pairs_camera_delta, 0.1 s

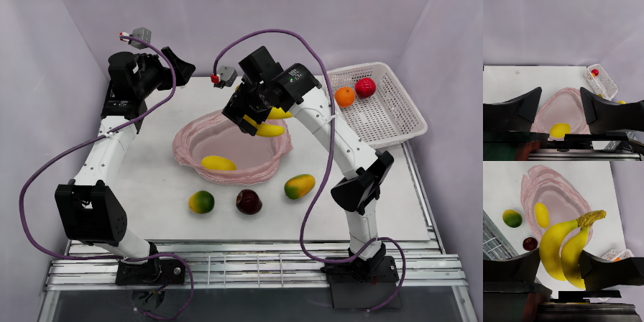R 20 -119 842, -44 7 90, 45 -85 29, 75. L -175 -259 868, 42 -70 57, 83 5 -56, 84. Camera 958, -3 -51 -86

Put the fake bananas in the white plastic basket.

R: position x=+101 y=-41 z=+5 rotation rx=-0.6 ry=+13.6 rz=+22.9 grip=-19 | L: position x=+0 y=+0 z=+0
